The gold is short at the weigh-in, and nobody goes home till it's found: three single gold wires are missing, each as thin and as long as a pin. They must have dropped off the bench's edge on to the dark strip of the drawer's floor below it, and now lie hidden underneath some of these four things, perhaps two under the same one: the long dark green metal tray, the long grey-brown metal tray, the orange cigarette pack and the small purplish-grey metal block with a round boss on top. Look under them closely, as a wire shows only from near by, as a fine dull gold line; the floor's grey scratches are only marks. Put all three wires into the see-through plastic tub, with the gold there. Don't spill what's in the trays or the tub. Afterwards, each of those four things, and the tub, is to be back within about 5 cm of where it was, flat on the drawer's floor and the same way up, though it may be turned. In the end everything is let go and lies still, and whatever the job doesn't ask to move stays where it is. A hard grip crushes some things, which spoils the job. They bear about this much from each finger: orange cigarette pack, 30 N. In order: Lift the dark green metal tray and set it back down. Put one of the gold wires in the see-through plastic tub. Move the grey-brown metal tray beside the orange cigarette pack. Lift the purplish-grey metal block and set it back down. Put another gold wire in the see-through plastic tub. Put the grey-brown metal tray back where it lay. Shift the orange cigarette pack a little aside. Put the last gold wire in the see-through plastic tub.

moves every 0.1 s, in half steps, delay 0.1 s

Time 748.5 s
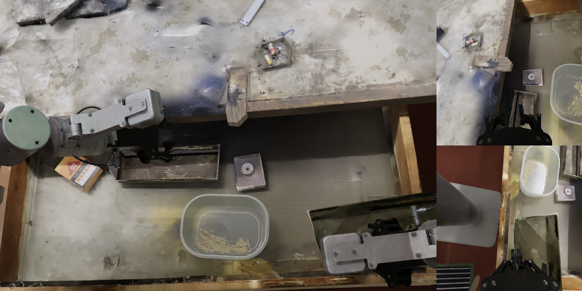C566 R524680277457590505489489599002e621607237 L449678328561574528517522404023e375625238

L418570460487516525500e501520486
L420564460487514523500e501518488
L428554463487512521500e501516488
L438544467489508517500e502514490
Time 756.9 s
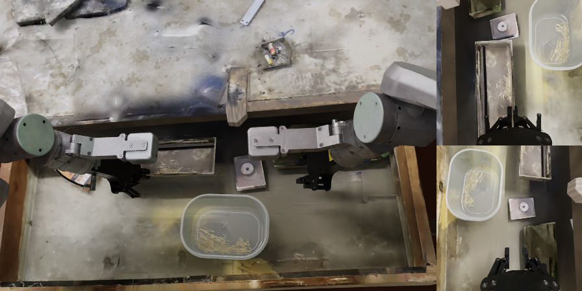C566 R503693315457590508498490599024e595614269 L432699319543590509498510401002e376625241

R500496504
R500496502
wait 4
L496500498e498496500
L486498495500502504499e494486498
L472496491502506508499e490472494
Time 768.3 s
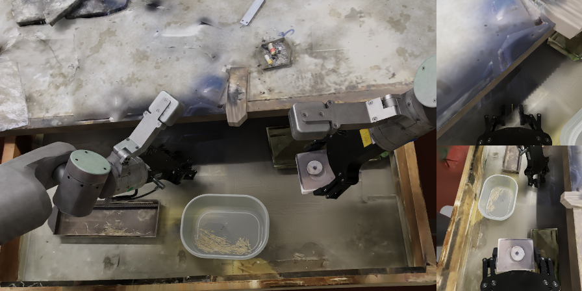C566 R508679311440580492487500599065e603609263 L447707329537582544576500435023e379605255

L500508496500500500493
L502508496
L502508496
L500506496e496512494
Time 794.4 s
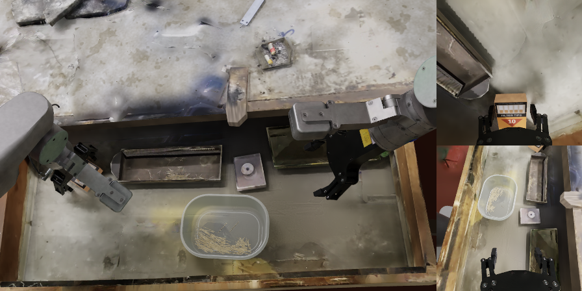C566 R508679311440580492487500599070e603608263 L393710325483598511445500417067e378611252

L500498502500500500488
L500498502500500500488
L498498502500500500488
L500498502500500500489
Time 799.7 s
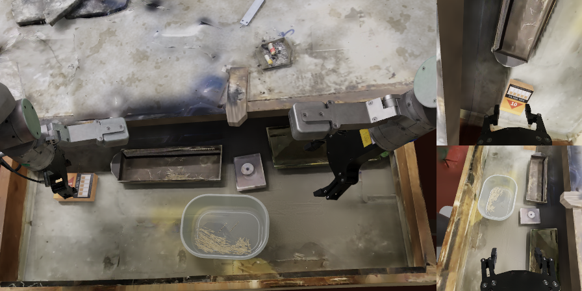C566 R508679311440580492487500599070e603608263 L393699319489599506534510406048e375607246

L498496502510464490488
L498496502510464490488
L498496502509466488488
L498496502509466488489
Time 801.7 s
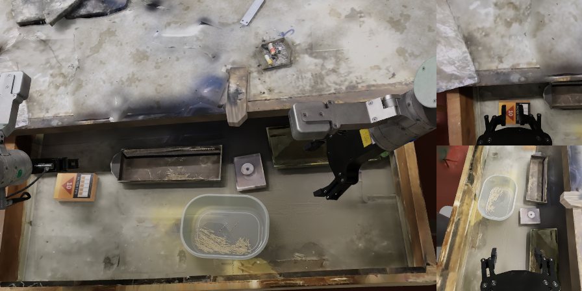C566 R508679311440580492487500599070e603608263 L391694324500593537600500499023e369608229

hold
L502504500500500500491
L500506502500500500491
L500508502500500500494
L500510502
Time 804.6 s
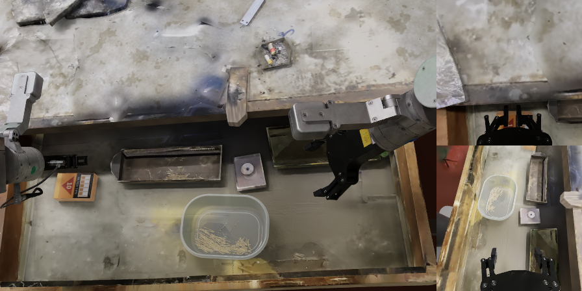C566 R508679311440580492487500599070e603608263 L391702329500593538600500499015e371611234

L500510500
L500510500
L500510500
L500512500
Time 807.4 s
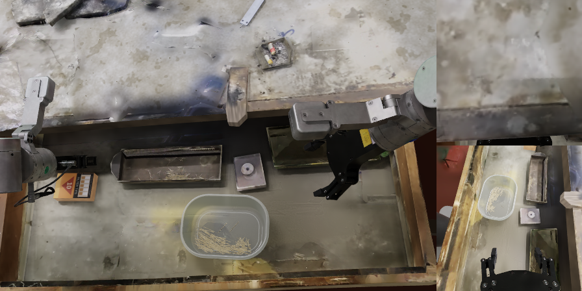C566 R508679311440580492487500599070e603608263 L392710332500593538600500500015e372615239

L498510496
L498510496
L500500500
L500500500500500500500
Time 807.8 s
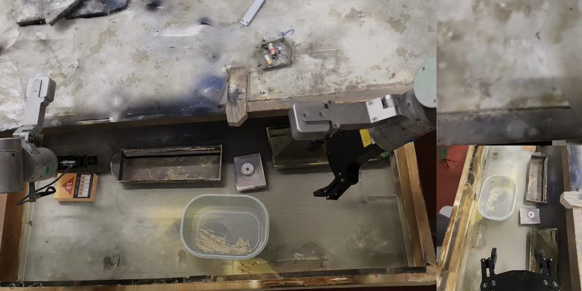C566 R508679311440580492487500599070e603608263 L392711332501592538600500499014e373615239

hold
hold
L500506498
L500508498
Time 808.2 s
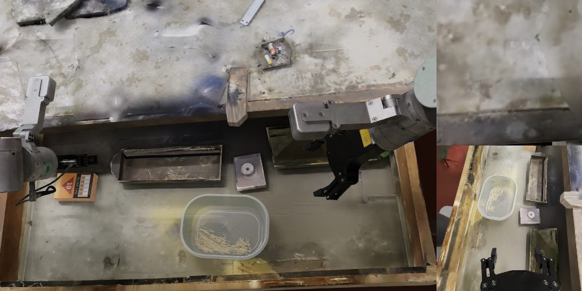C566 R508679311440580492487500599070e603608263 L392711333501592538600500500014e373615239

L498508496
L500510496
L500510496498500500494
L500510494498500500494
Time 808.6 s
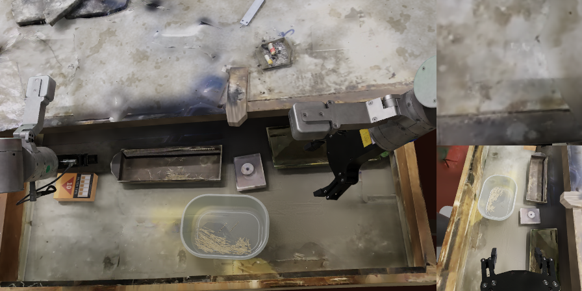C566 R508679311440580492487500599070e603608263 L392711333501592539600499500013e373615239

L498512494498500500489
L496510494498500502493
L496508494
L498508494
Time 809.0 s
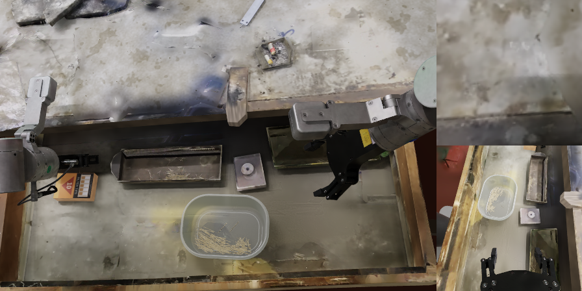C566 R508679311440580492487500599070e603608263 L392712333501592539600499500001e373615240

L498488494
L498468494
L506442494
L516430495
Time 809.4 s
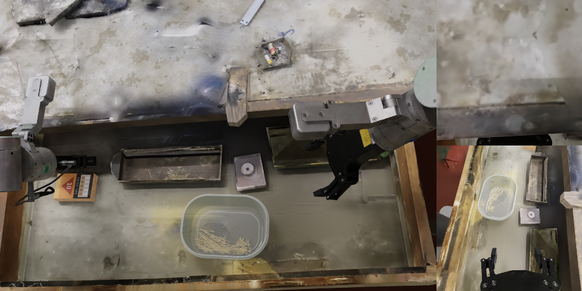C566 R508679311440580492487500599070e603608263 L392708331500593537600500500001e372614238

L535418478
L550410464
L535440478
L512476497
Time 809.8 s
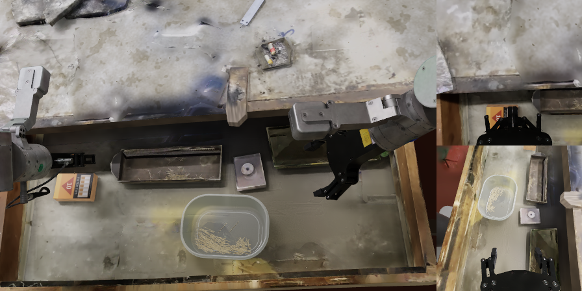C566 R508679311440580492487500599070e603608263 L399694326500593537600500500001e370610233

hold
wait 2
L538502498500506498500e503504512
L636512486496524498500e514516543
L746516455492548496500e530530585
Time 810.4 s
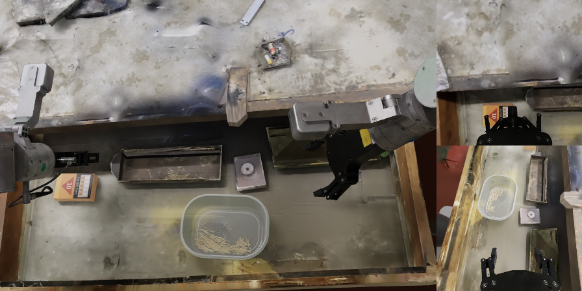C566 R508679311440580492487500599070e603608263 L405692326501593538600500497001e371610234

L806508408492564496500e547534608
L689500429496542498500e533520569
L662492409496542502500e539516566
L651486389496544506500e547516574
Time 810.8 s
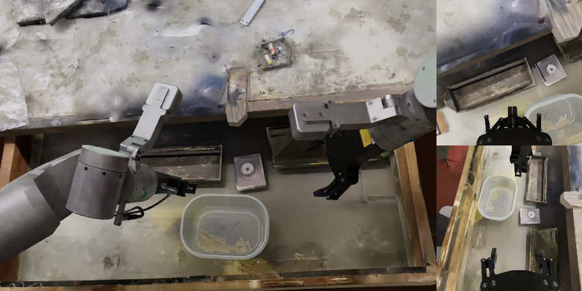C566 R508679311440580492487500599070e603608263 L450693312513594531594499465001e377615250

L639486392494544500500e545514562
L552494456500518502500e521506527
L512500489
hold
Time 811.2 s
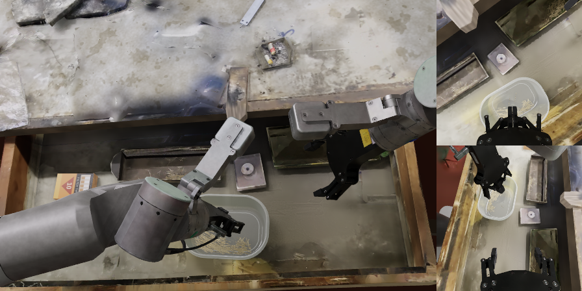C566 R508679311440580492487500599070e603608263 L469691297516595526585500447001e384617259

hold
hold
L502512500
L502524500
L500534496
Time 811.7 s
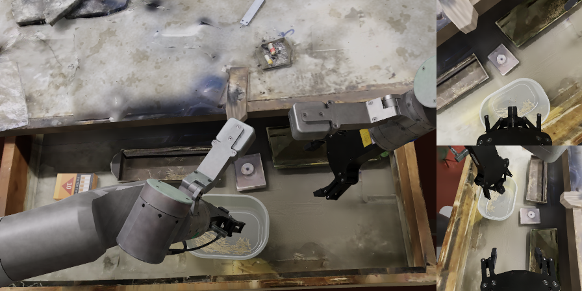C566 R508679311440580492487500599070e603608263 L469692298516595527584501447001e384618259

L498536494
L500534494
L500526496
L500526496
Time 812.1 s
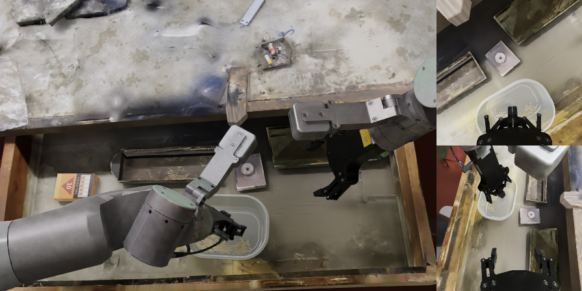C566 R508679311440580492487500599070e603608263 L469698298516595527584501446001e384620259

L500530496
L500536494
L500536496
L500534496
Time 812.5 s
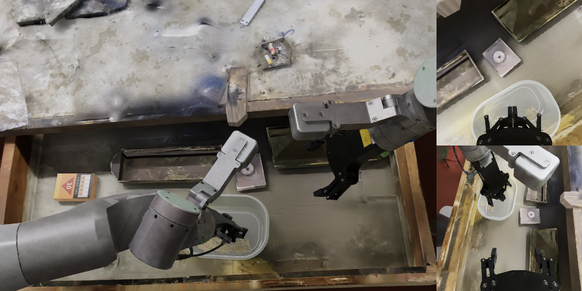C566 R508679311440580492487500599070e603608263 L469703298516595527584501446001e385622259

L500526496
L500514494498500500514
L500506496498500500511
L500504498498500500508
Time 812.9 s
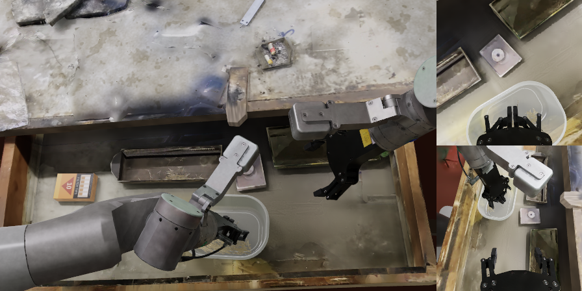C566 R508679311440580492487500599070e603608263 L469707298516595527584501446007e386623259

L500504498
L500504498
L500502496
L500472498
L500442498
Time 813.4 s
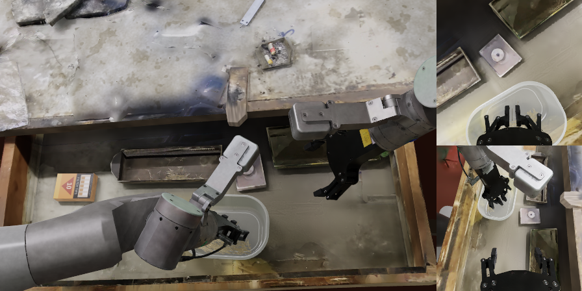C566 R508679311440580492487500599070e603608263 L469707297516595526584500447011e386623259

L500422510
L500422510
L476418507504500498540
L454414504504500498540
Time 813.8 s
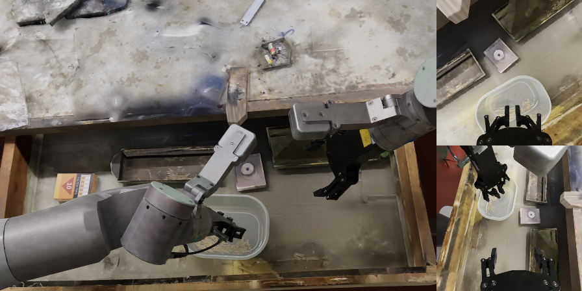C566 R508679311440580492487500599070e603608263 L468694296516596524584499446017e383618258

L432412501504498500540
L424412499504500500529
L452444504504498500517e472462449
L482476509504498500507e491480484
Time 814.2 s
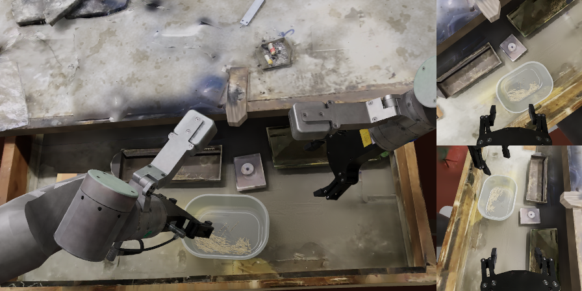C566 R508679311440580492487500599070e603608263 L456678295517595525584499446066e375610247

L500494502
hold
hold
hold
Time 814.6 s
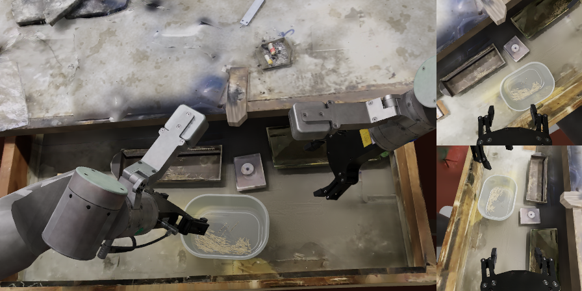C566 R508679311440580492487500599070e603608263 L455677295517595526584500446070e374607245

hold
hold
hold
hold
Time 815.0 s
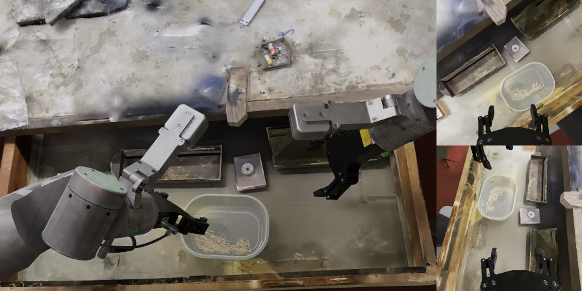C566 R508679311440580492487500599070e603608263 L455677295517595526584500446070e374607245

hold
hold
hold
hold
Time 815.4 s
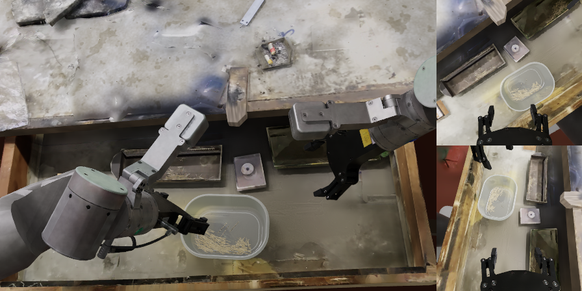C566 R508679311440580492487500599070e603608263 L455676295517595526584500446070e374607245

hold
hold
hold
hold
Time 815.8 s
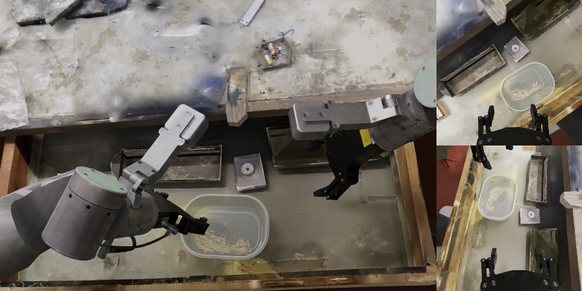C566 R508679311440580492487500599070e603608263 L455676295517595526584500446070e374607245

done
